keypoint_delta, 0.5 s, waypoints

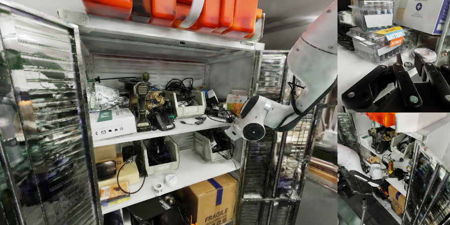R 406 212 790, 29 12 95, 96 -1 -29, 27. Camera 545, 0 21 98, 100 0 0

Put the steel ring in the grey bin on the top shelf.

R500503498527501492475502507
